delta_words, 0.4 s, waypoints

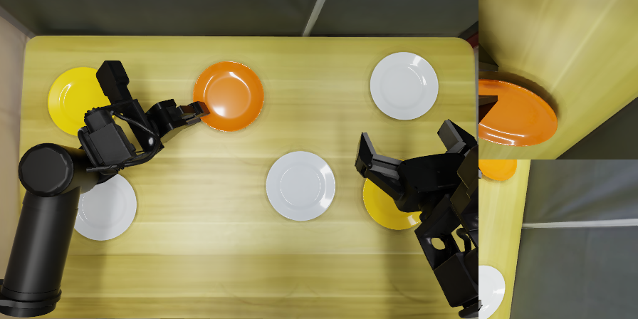R 229 466 69, -12 55 83, 99 -1 15, 107. L -80 680 123, 57 75 33, 65 -66 37, 26. Camera 703, 1 100 4, 100 -1 0

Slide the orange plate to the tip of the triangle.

L right 6 down 1 away 4 tipnear 1 ccw 1 tipleft 1
